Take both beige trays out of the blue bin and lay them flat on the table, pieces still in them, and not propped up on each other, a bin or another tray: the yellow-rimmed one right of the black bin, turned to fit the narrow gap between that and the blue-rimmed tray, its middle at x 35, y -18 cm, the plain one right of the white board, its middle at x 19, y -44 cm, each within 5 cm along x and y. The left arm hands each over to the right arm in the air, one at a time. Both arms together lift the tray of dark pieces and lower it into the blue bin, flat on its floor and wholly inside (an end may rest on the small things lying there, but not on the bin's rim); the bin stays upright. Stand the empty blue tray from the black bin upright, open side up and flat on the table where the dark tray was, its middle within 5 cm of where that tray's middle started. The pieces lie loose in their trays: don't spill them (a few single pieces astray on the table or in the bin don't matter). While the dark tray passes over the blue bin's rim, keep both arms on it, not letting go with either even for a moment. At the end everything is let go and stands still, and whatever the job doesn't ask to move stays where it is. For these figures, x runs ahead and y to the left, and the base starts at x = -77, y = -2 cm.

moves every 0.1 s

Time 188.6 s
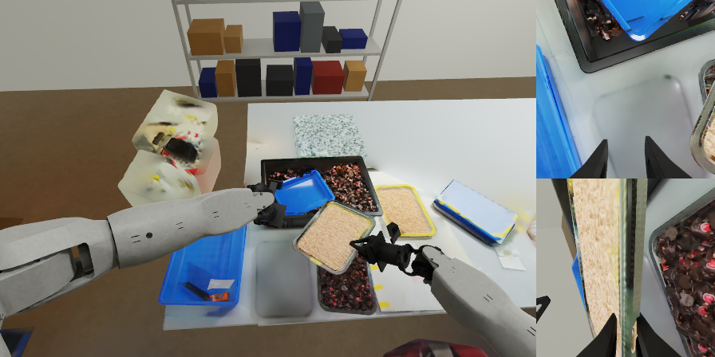C548 R566689347437556554542583463014e636628220 L503679363515593532595495470028e410596285 E500549

R521508484499504499490 L508499496
R524506485499504498490 L509499496499499498500
R532504486499506498490e504497475 L509500495498499499500
R536500487500507499490e503497471 L510501493498498499500
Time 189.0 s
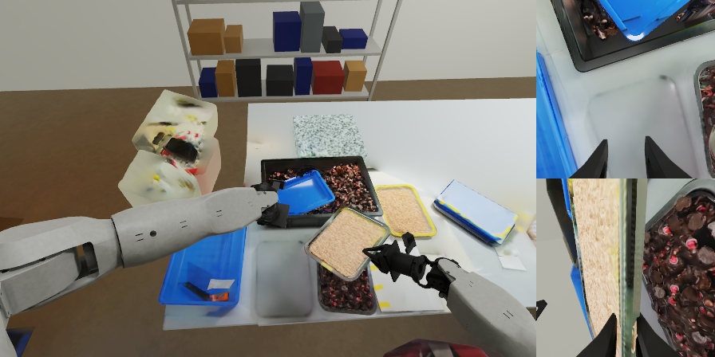C548 R577690342442557558539582459014e639626212 L505678363515594531596494472028e412597286 E500549

R524505488499505499490 L510500495
R520508483498504499490 L509501494499499499500
R526505483499505499490 L509502492498499499500
R534502484500507499490e501496473 L511502492497499498500e505498503
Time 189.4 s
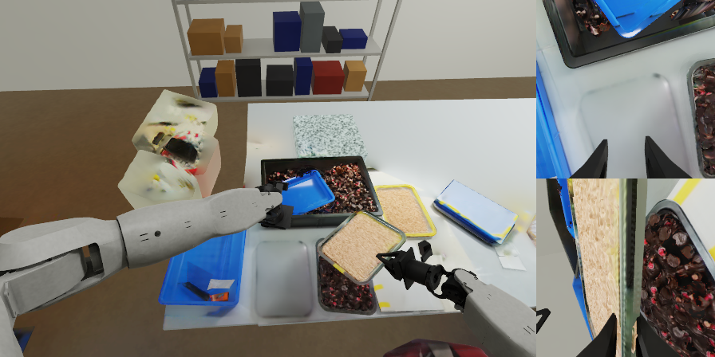C548 R586691337446557562535582456014e641624204 L508679361516594530596492474028e413598286 E500549

R529503489499506498490e495501479 L509501494e504496504
R525506487499505499490 L508501494499499500500
R522506484499505500490 L509500495499499499500
R531505483499507500490e497497476 L511499495498499499500
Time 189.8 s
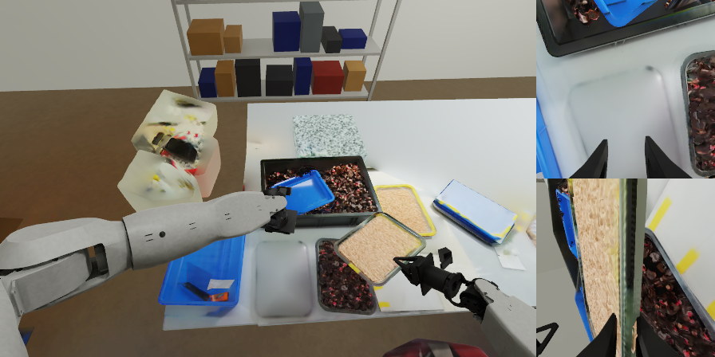C548 R598691334452556567531583453014e641624197 L511681358516595527597491476028e415598287 E500549

R525505487499505499490e493502481 L508499496
R525507489499505499490 L509500495499499499500
R525508489499506500490 L510500494499499498500
R533508487499507499490 L511501493498498498500
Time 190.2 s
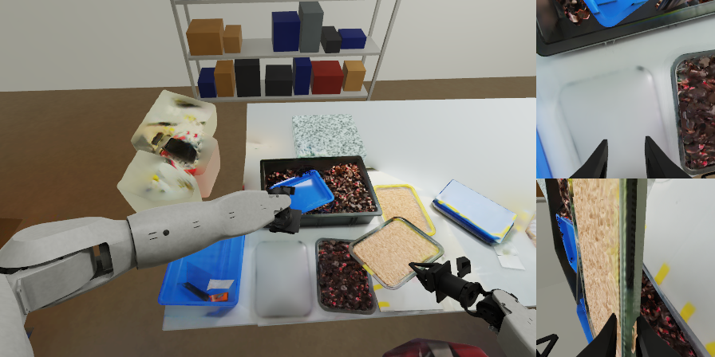C548 R609692331458556571527583451014e639624191 L514680357517595527597489477028e416599287 E500549

R526507491499505498490e490504487 L507501495
R525508493499504499490e486508490 L508502493498499500500
R527509495500506500490 L509502493498499499500
R531512492499506501490 L511502492498499499500
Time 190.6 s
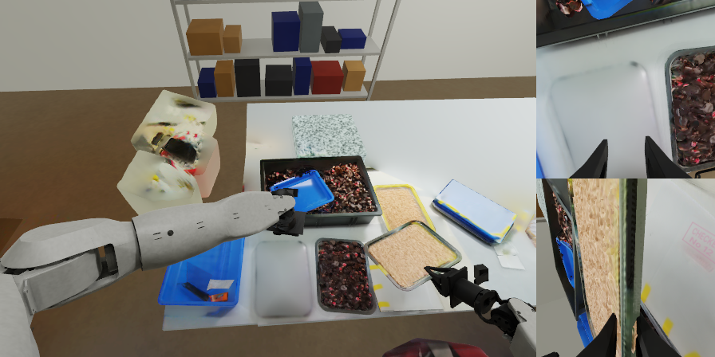C548 R616695333464556574524583449014e633626191 L514681359517595525597488479028e415600292 E500549

R524508493499504499490 L507501495
R527508495499505499490e490505496 L507501495498499499500
R529509495500505499490e487508497 L508501494498498499500
R536510496500507500490 L510502493498498499500
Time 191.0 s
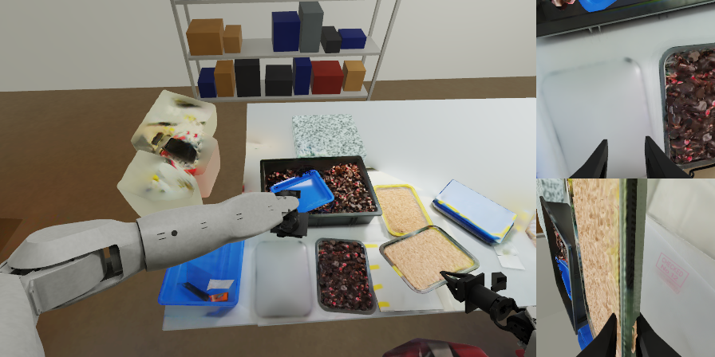C548 R633699327471557577519582447014e634627185 L519681353518596523597487481028e419601288 E500549

R521510495499504500490 L509502494
R524506497499504499490 L508502494498499499500
R530505499500506499490e492505503 L508502494498498499500
R538509497500507499490e490507504 L509502493498498499500
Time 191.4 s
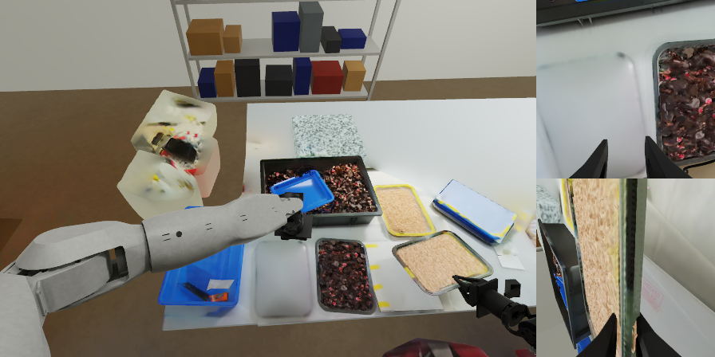C548 R645702325477557579516582445014e632628185 L522682351518596521597485483028e421602288 E500549

R525507498500505500490 L508501494
R520508497499504500490 L508501494498499499500
R527507498500504500490 L508501494
R538508498500506499490 L510502493498498499500
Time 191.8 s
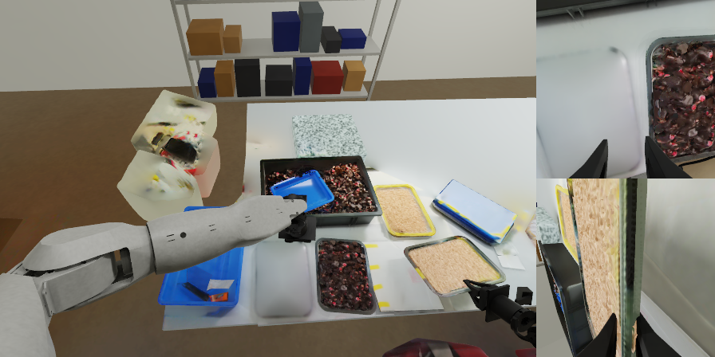C548 R654706323482557580511582444014e630630187 L525683349519596520598484485028e423603288 E500549

R528504499500505499490e495504507 L508502494
R526503500500505499490e494505508 L508502494498499499500
R530505501501506500490 L509501494498499499500
R531512497499505500490 L510502493498498499500
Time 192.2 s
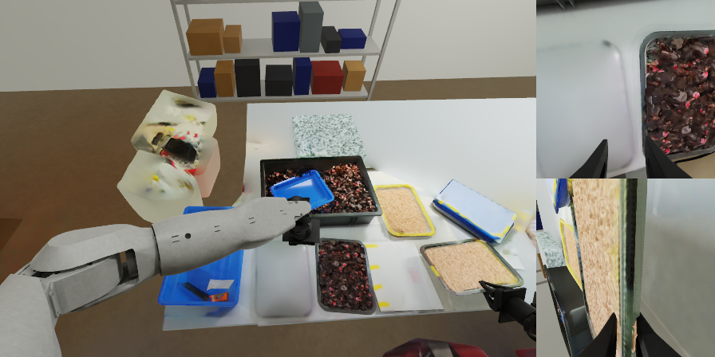C548 R666709323489557582506582443014e629631190 L528684347519596518598483487028e425605288 E500549

R532514496499505499490 L513502491497498498500
R528513499500505499490 L513503490497498498500
R520507502500503499490 L510503493
R510509503 L509502493498498499500
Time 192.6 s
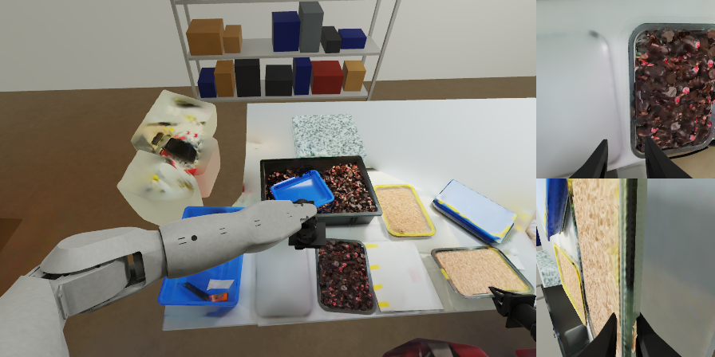C548 R675714321494557582502582443014e629632194 L532685345521597515597481489028e427606287 E500549

R504512502 L509502493498498499500
R504513501 L509502493498499499500
R503507501e496503508 L507501495
R502505502e495503507 L504500497
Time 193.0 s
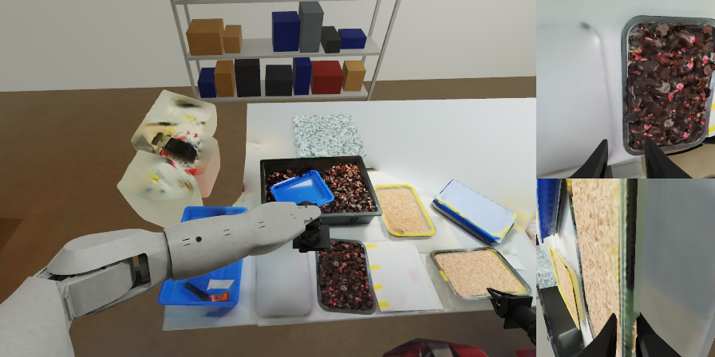C548 R677719322494557582503582443014e629633198 L535686342522597514597479491028e429608287 E500549

R501507501 L503500498499499500500
R499508501 L503500498
R499509499 L504500497
R499509498 L503500497
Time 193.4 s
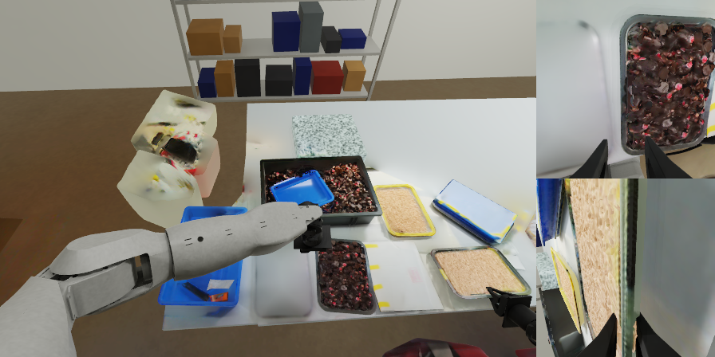C548 R678720323495555583503583445013e628634201 L535686342521597513598479492028e430608287 E500549

R500509497 L502500498
R500510497 L501500498
R499508497 L502500498
R499506497 L501499499
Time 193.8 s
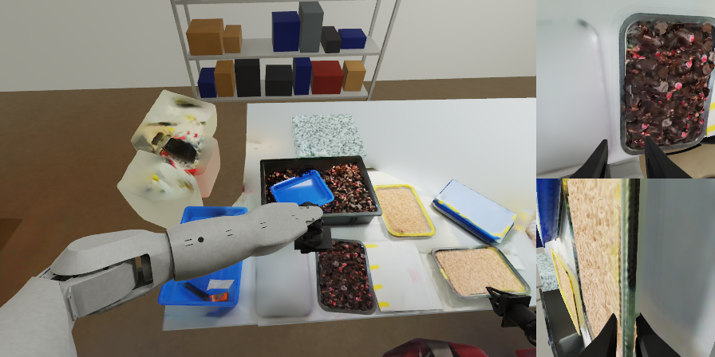C548 R678721323495555584503584445013e628634202 L536686342522597513598479492028e430608287 E500549

R499506496
R499506496
R498505497
R498505497
R499504497
R499503497
R499502498
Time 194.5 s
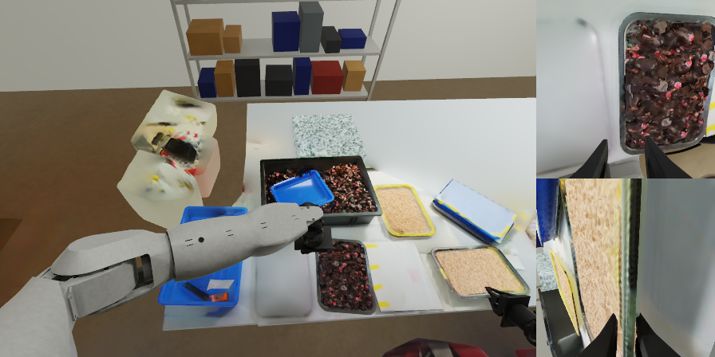C548 R678721323495555583503583445013e628634202 L536686342522597513598479492028e430608287 E500549

R499501498
R499501498
R499501498
R500501498
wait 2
R500499500500501500506
hold
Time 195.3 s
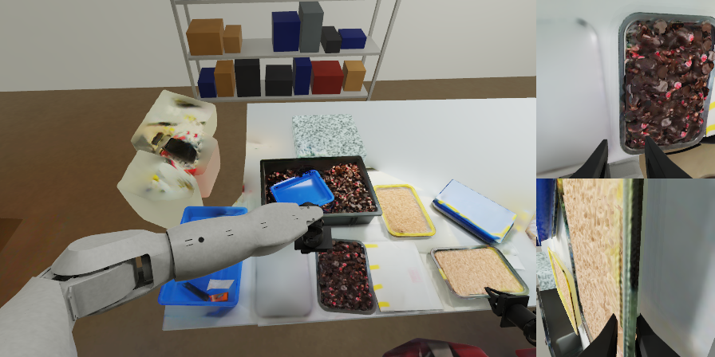C548 R677722323494556583503583444013e628634202 L536686342522597513598479492028e430608287 E500549

hold
hold
hold
R500498500500500500514
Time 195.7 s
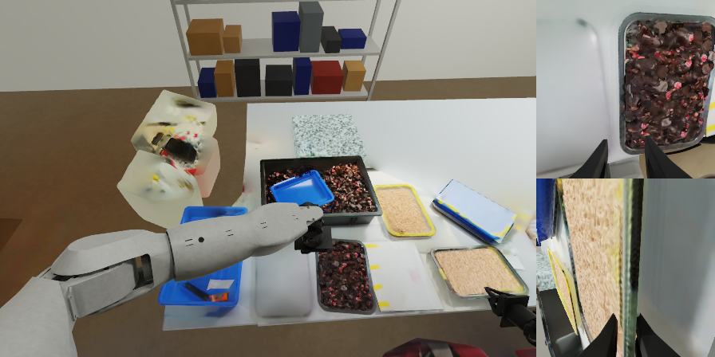C548 R677722323494556583503583444013e628634202 L536686342522597513598479492028e430608287 E500549

R500498500500500500507
R500496502
R500496502
R500496501
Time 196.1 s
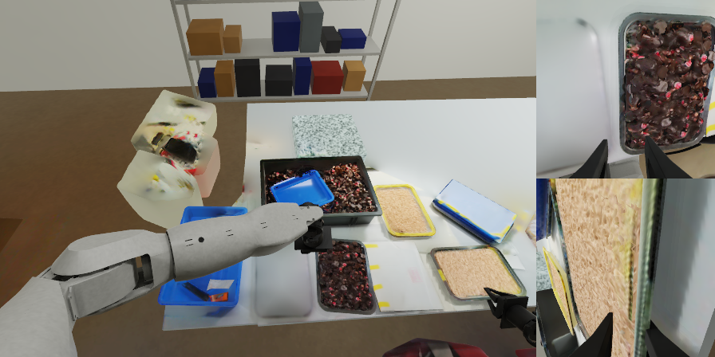C548 R677723323494557582504582443020e627634202 L536686342522597513598479492028e430608287 E500549

R501497501
R501497499
R501497497
R501497488
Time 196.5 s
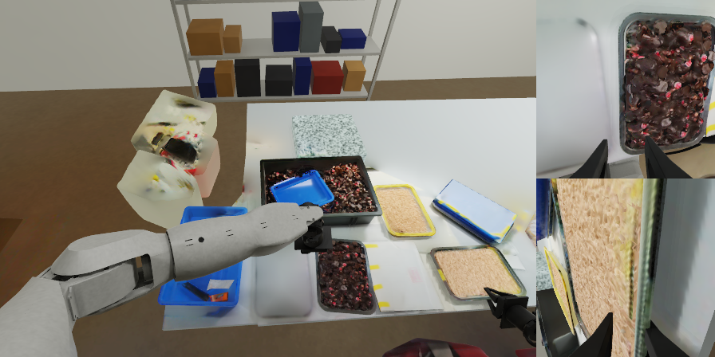C548 R677722322494557582504582444020e627634201 L536686342522597513598479492028e430608287 E500549

R501496481
R503490474
R503484471
R501475476
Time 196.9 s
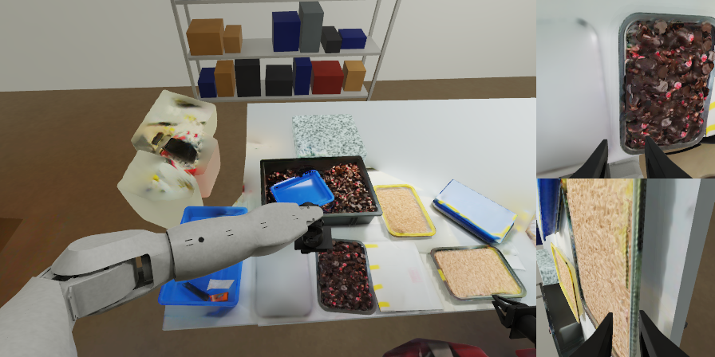C548 R677717314494556583503583444020e628632191 L536686342522597513598479492028e430608287 E500549

R500470482
R500469488
R497467492499498498500e499492477
R492466494498496497500e498493478
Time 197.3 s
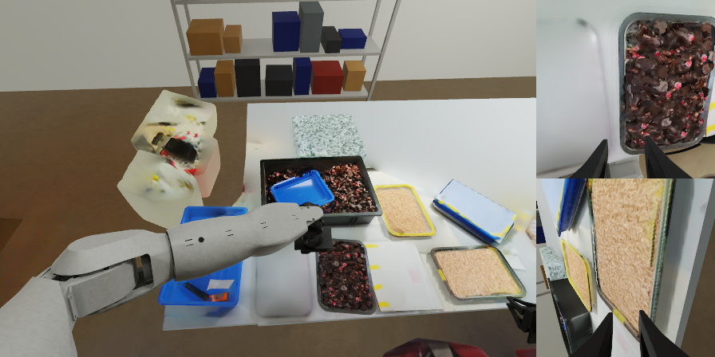C548 R678704311494556582505583444020e629629181 L536686342522597513598479492028e430608287 E500549

R492473496499497498500
R480486500496493496500
R469491505494489494500
R479494503496492495500
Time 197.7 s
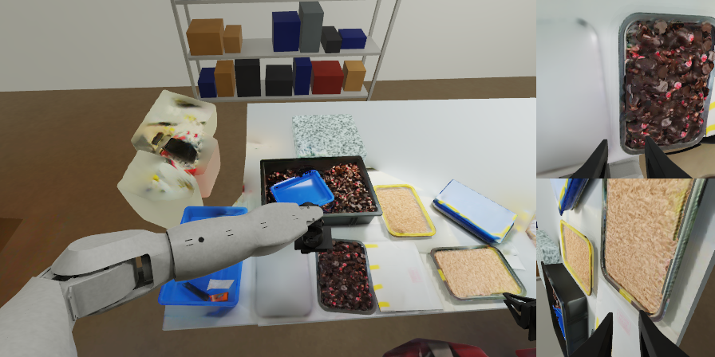C548 R669698311489560579514580441020e630627177 L536686342522597513598479492028e430608287 E500549

R481491508497492494500
R474494510494489492500
R477496508495490494500
R475493510496490494500e504498505 L501501500
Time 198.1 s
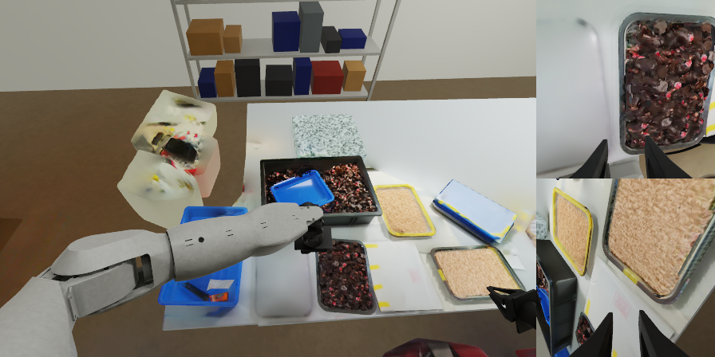C548 R659696314485566574529574439020e633625178 L536686342522597513598479492028e430608287 E500549

R472494511495488492500e505498507 L501503500
R478494510496491494500 L501502499
R474492512496490494504 L502506497
R471494512494488492500 L502509497
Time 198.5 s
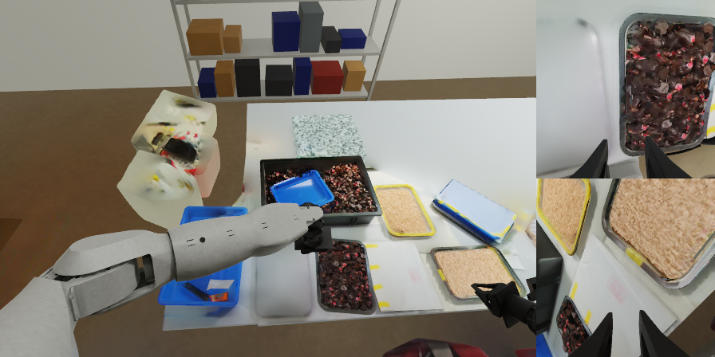C548 R650697316482572567541568439021e634625179 L536687342521597513598479493028e430608287 E500549

R479492511496490493500 L502508498
R477490514497490494500 L502510497
R473494512495488492500 L503512498
R478493512496490493500 L502511497
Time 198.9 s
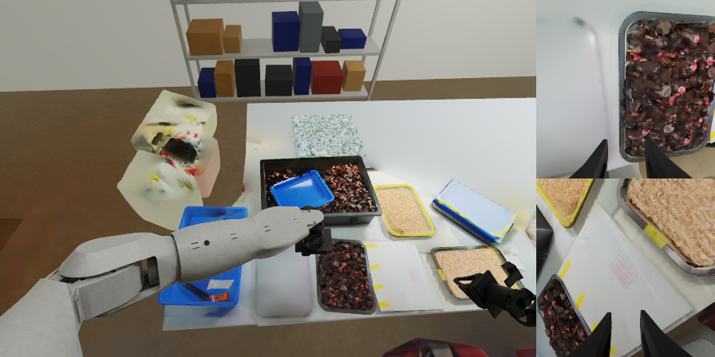C548 R637696320478579557558558443022e638624185 L537691342521597513598479493028e432610287 E500549

R477490513497490493500 L503511496
R473492513495488492500 L503512497
R479492512496490493500 L502510498
R477489514497490494500e514491521 L503510496
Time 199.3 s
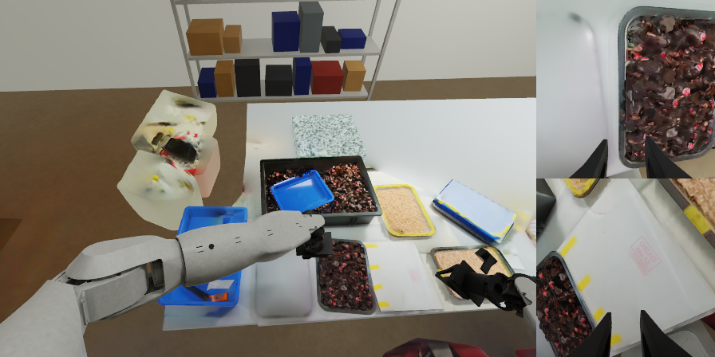C548 R626694324477584549571549449022e640623192 L538695341522597513598479493028e434612286 E500549

R474492513496489491500e515490526 L503512497
R481492512497491492500 L502510498e506508494
R480486517498491494500 L502510496e506509493
R474490515495488492500 L503513495
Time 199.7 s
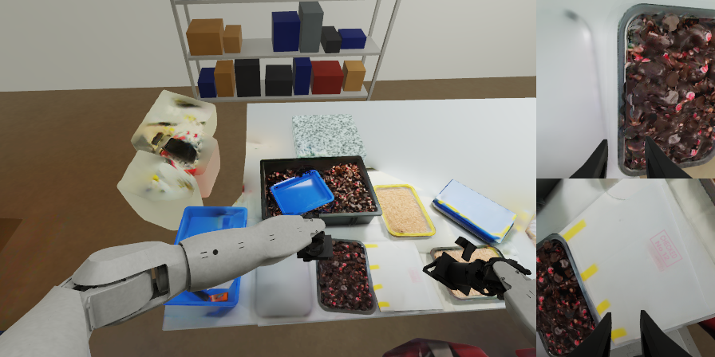C548 R617693327480589540582538457022e644621201 L538699341522597513598479494028e436614284 E500549

R476492513497490494500e511490529 L503510497
R477489516498491494500e512488531 L503509497
R479488516496489491500 L503511497499501500500
R483488516497491493500 L502510496
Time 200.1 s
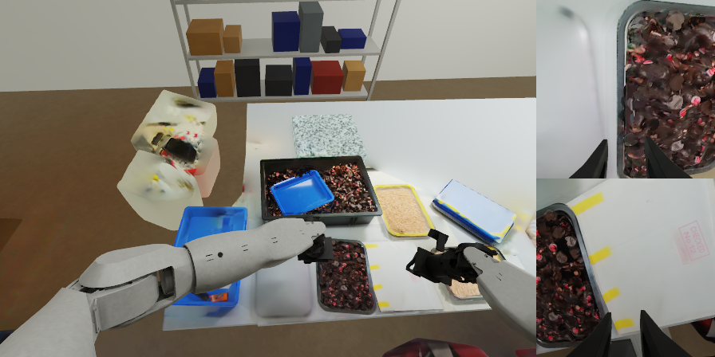C548 R602693335483594531591527468022e643621216 L536703345521597513598479494028e435616288 E500549

R476487519498491495505e503493534 L502511495
R474492514496489493505e505490537 L503511496
R476494511496489493500e504489535 L503510497
R482489516497491493500e501491533 L502509496
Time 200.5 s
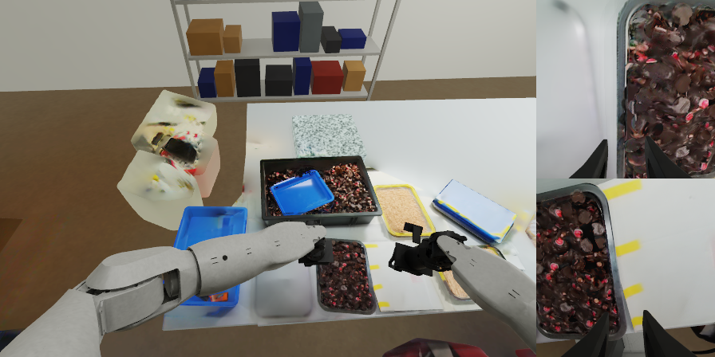C548 R593692332485596523596519480026e645619223 L540706341521597513598479494028e440617283 E500549

R487486518499493494500 L502507497e504506494
R491487515500495495500 L501506497e504506494
R491493509499496497500e504489521 L501506496
R490498504498496498500e507485521 L502504497
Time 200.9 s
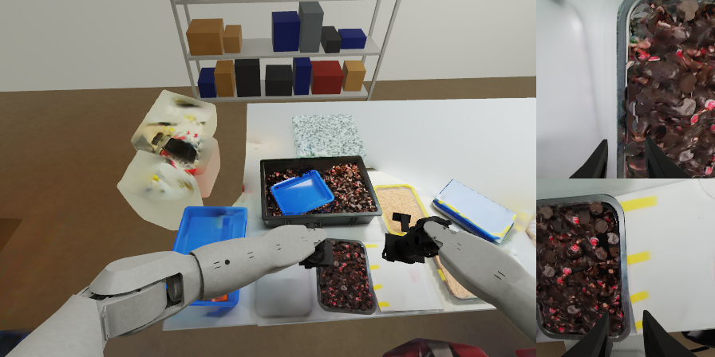C548 R588690336489597519598514488026e645617232 L540708340521597512598479494028e441619282 E500549

R495496504498497498500 L502503498
R503490512501499497500 L502502498
R501491510501498497500e507485517 L501502498
R496497504499498497500e508483518 L501503498
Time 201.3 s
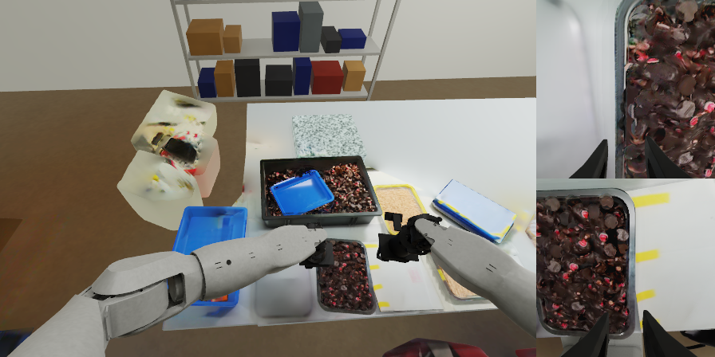C548 R582691340490598517599511492026e643615241 L538710345521597513598479494028e439620286 E500549

R497495505499498497500 L501503498
R503490510 L501502498
R504493507e506488508 L501501497
R503498502e506489506 L500501497
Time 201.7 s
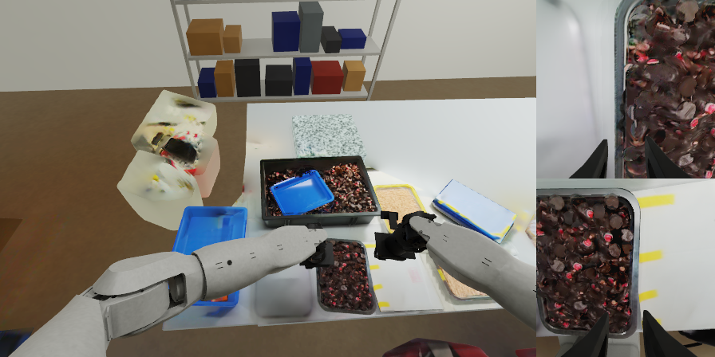C548 R581689342492598517599510493026e644612245 L538710345522597513598479494028e439620286 E500549

R504496503 L500501498
R505494505 L500501498
R503497501
R502499500
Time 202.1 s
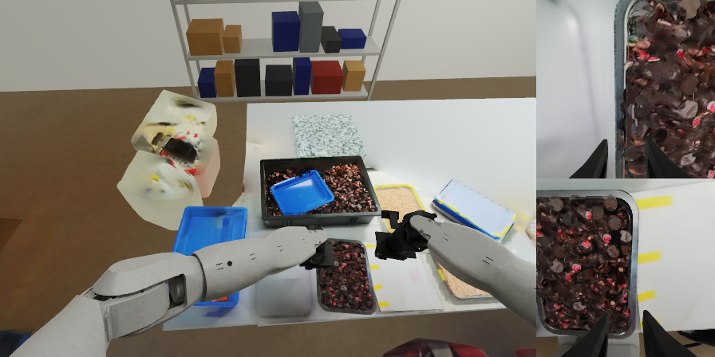C548 R585688338492598517599509493026e648610242 L541710340521597512598479493028e442619281 E500549

hold
hold
R501508499
R502517499
R502529497e499497505 L501503499
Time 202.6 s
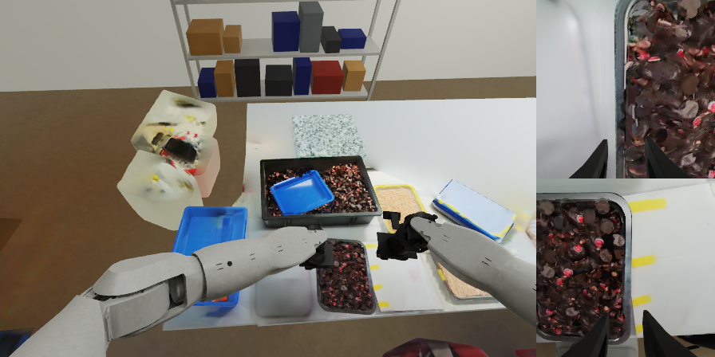C548 R587690339493598518599509492026e648610241 L541710340521597512598479493028e442619281 E500549

R500535495e498498508 L502508498
R501532496 L502509497
R504526505 L503511496
R501531501 L504513498
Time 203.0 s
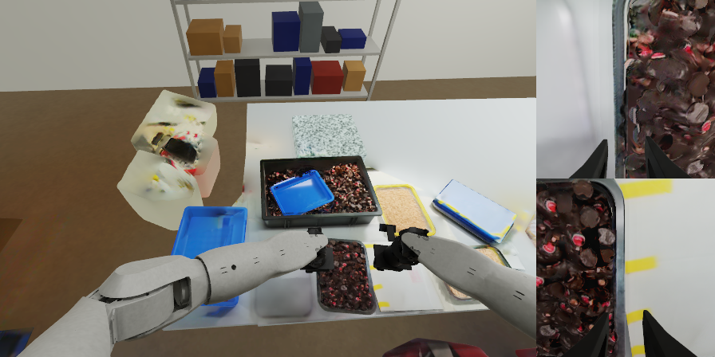C548 R588706338493598518599509492026e646612243 L542715339522597512598479493028e444621280 E500549

R499532497 L504513499
R498529495e493503506 L504514499
R498523496e495501506 L504514499
R500512499 L503509500
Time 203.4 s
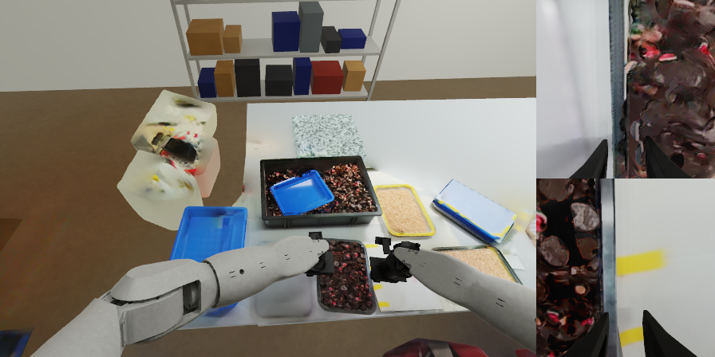C548 R589719333493599515599508492026e643614244 L543721338521597512598479493028e448622280 E500549

R495501507 L502506500
R490502506 L502505501
R489502503 L502503501e504503496
R488500502 L502501499e502503496
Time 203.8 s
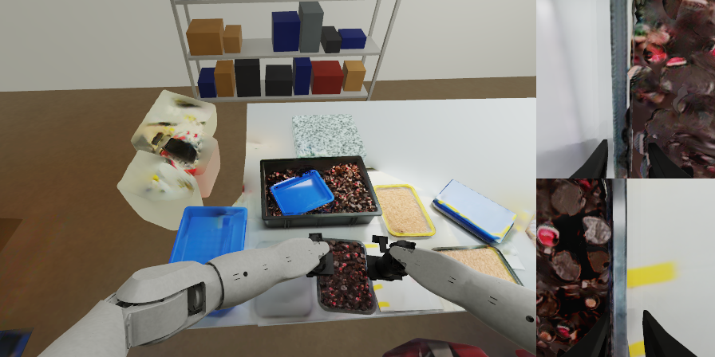C548 R586720335492598516599509492026e641616245 L543723339521597513598480493028e449623279 E500549

R491499502 L502499498
R492499501e499496507 L501498499
R495502501e499496507 L501497500
R497502503 L501497501
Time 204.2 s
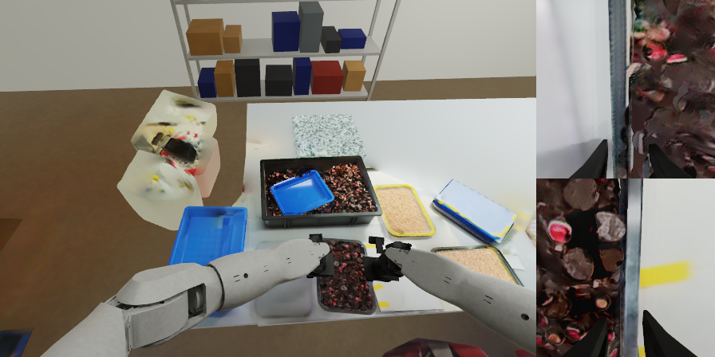C548 R584721335493598516599508493026e640615247 L543723339521597513598480493028e450624278 E500549

R499504504 L500498501
R497504501
R497501501 L500498500
R497499501
